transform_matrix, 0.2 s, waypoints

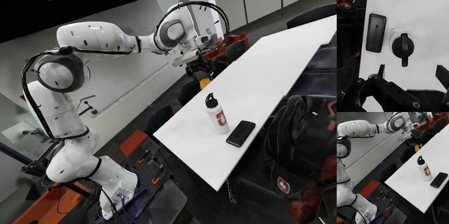R 654 -186 376, 0 1 -100, -12 99 1, 83. Camera 198 -602 615, 36 82 -44, 68 -56 -48
matrix: -0.992 -0.123 -0.001 0.654 -0.123 0.992 0.007 -0.186 0.000 0.007 -1.000 0.376; gripper: 0.083

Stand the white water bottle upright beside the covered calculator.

done
